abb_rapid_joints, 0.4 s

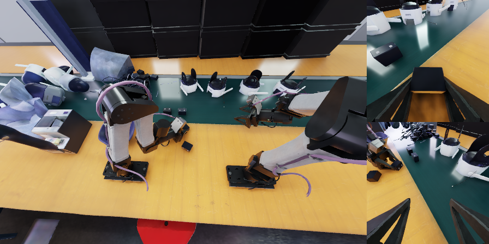R joints -28 88 42 -39 -59 -84, 279 -267 115, 45 73 -51, 85 -52 0, 72. L joints -47 117 12 78 -1 0, 238 25 18, 61 -65 -46, -73 -69 0, 52. Camera -93 -5 594, 54 5 -84, 5 -100 -3
T_ROB_R: MoveAbsJ [-28.3,88.4,42.1,-38.5,-59.1,-83.7], vmax, fine, tool0;
T_ROB_R: g_MoveTo 72.3;
T_ROB_L: MoveAbsJ [-47.3,117.2,11.7,78.3,-0.6,-0.1], vmax, fine, tool0;
T_ROB_L: g_MoveTo 51.6;

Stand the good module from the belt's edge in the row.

T_ROB_R: g_MoveTo 72.7;
T_ROB_L: MoveAbsJ [-47.3,117.2,11.7,78.3,-0.6,-0.4], vmax, fine, tool0;
T_ROB_L: g_MoveTo 71.0;
